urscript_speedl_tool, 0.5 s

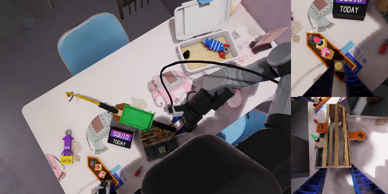R 125 985 91, -57 64 -51, -27 44 86, 52. L -154 973 -133, -2 76 65, 100 7 -5, 24. Camera 1014, 0 97 24, 100 0 0

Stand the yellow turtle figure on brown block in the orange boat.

speedl(in_tool([0.000, 0.000, 0.000, 0.00, 0.00, 0.00]), a=5) # right
rq_move(155) # right
speedl(in_tool([-0.011, 0.000, 0.014, 0.01, 0.00, -0.01]), a=5) # left
rq_move(169) # left
